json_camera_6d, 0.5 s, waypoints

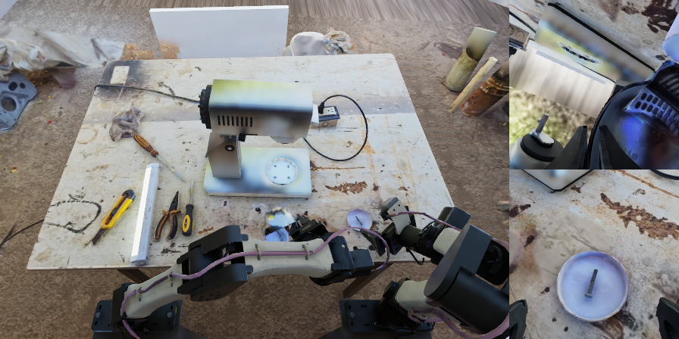R 338 150 848, -51 -20 84, 77 -54 34, 87. L 114 132 798, -21 -49 85, -82 56 12, 8. Camera 856, -2 -55 -84
{"right": {"position": [0.338, 0.150, 0.848], "rotation": [-0.386, -0.816, -0.430, 0.767, -0.543, 0.341], "gripper": 0.087}, "left": {"position": [0.114, 0.132, 0.798], "rotation": [0.531, 0.669, 0.520, -0.821, 0.558, 0.119], "gripper": 0.008}}

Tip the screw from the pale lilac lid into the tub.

{"right": {"position": [0.338, 0.150, 0.848], "rotation": [-0.384, -0.815, -0.434, 0.766, -0.544, 0.343], "gripper": 0.087}, "left": {"position": [0.114, 0.145, 0.797], "rotation": [0.340, 0.616, 0.710, -0.924, 0.360, 0.131], "gripper": 0.000}}
